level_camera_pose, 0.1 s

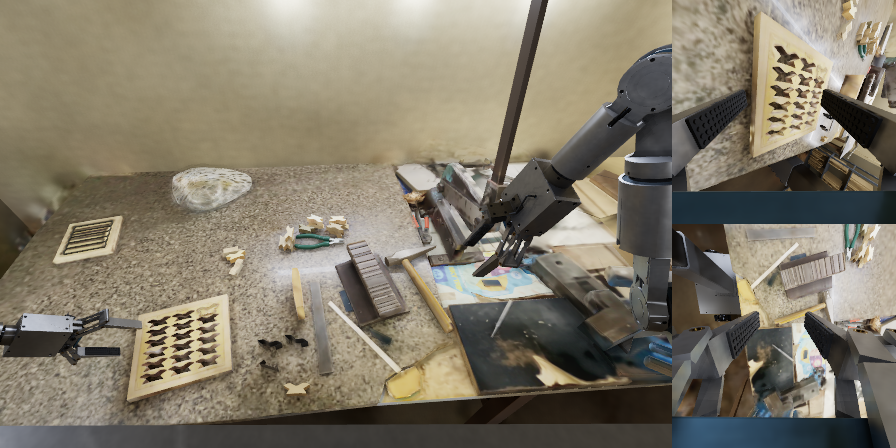R 265 479 387, -19 97 14, -1 -14 99, 59. L -496 742 350, 58 75 32, 66 -67 35, 91. Base. Camera 806, 0 71 71, 100 0 0
R566620347481597514499486599059 L376685338558575532566433535091 B500500500

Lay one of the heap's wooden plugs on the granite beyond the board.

R566620347481597514500486599060 L376684338554580527574440530093
